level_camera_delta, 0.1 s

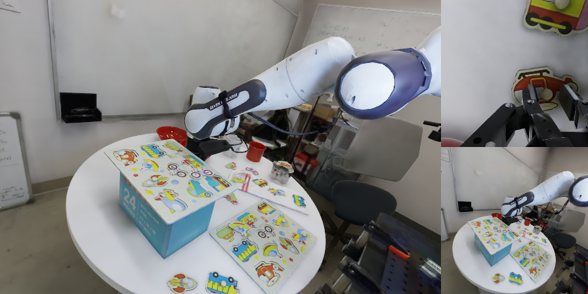R -7 466 700, 1 100 0, -70 0 -72, 31. Camera 485, 10 42 90, 97 -24 0

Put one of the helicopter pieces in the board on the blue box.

R500500500500500500469
